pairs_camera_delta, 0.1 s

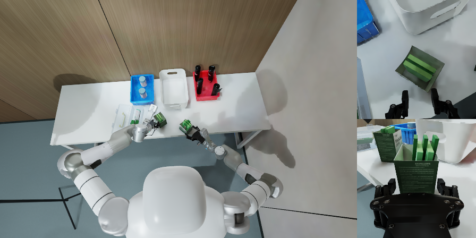R 84 85 1303, -69 -52 51, 70 -66 27, 71. L -155 21 1244, 21 -22 95, 94 31 -14, 34. Camera 1286, -1 -39 -92

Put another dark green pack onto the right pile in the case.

R: position x=-3 y=-2 z=+1 rotation rx=+0.0 ry=+0.0 rz=-0.1 grip=+1 | L: position x=+27 y=+13 z=-6 rotation rx=+5.0 ry=+3.3 rz=+2.5 grip=-1
